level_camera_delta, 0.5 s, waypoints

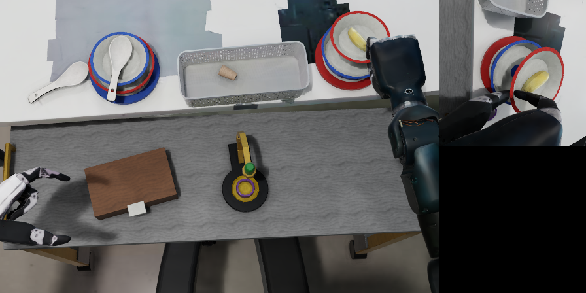R 272 914 434, -10 88 47, -18 -48 86, 3, tips -3 101 165, -3 133 174, -13 98 123, -34 102 116, -48 104 110. L -249 823 141, 86 46 -19, 18 7 98, 77, tips 0 101 136, 1 204 131, 10 127 91, 27 127 89, 49 130 87. Camera 1004, 0 96 28, 100 0 0

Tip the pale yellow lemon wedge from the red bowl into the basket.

R489492502504483492497t500500500i500500500
